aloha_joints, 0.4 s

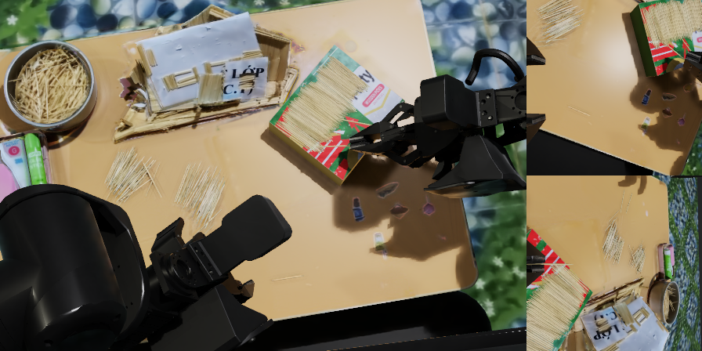R joints -4 -31 33 -66 -3 -15 54, 351 -128 79, 10 81 -57, 99 -12 0, 0. L joints -22 45 -68 -129 59 70 23, 219 57 138, 15 -34 -93, -91 -42 0, 44. Camera 154 28 1013, 19 -3 -98, -16 -99 0
[-0.387, 0.788, -1.190, -2.246, 1.034, 1.220, 0.404, 0.42, -0.072, -0.539, 0.583, -1.152, -0.044, -0.270, 0.944, 0.00]

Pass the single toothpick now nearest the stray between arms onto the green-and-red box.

[-0.398, 0.818, -1.199, -2.268, 1.054, 1.212, 0.414, 0.43, -0.029, -0.533, 0.546, -1.154, -0.058, -0.242, 0.859, 0.00]
